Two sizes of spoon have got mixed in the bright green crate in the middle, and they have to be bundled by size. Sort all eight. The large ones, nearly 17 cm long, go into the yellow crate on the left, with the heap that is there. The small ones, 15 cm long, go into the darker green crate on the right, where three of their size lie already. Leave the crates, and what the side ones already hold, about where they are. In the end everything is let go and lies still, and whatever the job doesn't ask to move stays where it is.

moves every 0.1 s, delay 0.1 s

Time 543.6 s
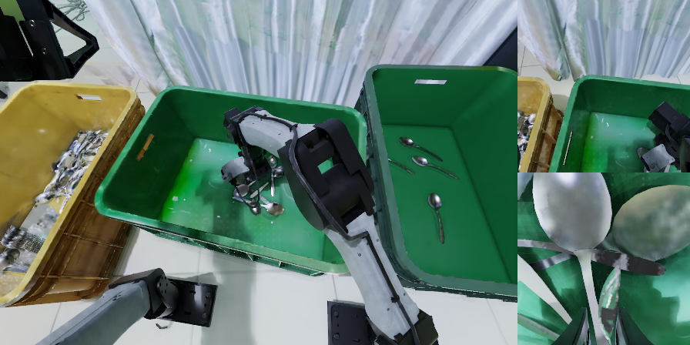C562 R492652327505600500454503589020 L439534310507553585600500491098

R498498499
R501501497
R501501497499500499481
R501501497499500499481
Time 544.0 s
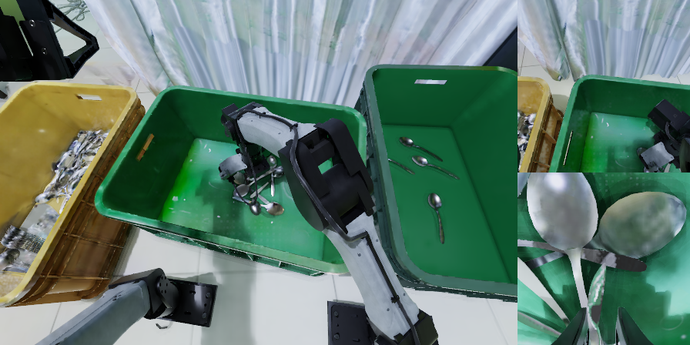C562 R491651328504600501454501589013 L439534310507553585600500491098

R500501497499500500494
R500502498
R500502498
R500502498
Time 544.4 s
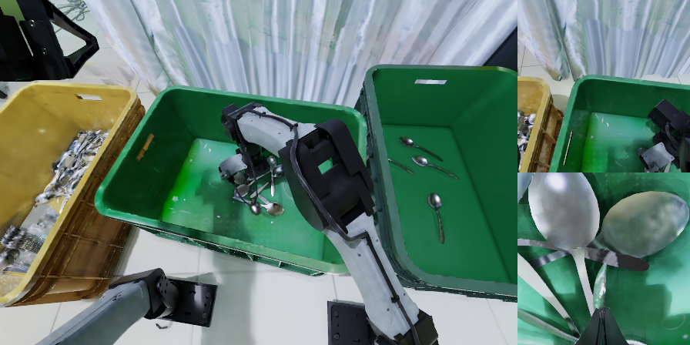C562 R491651327505600500454502589001 L439534310507553585600500491098

R500498498499500499500
R501493498498500498500
R498490502499500499500
R496490506500500500500
R499498502
R502505498
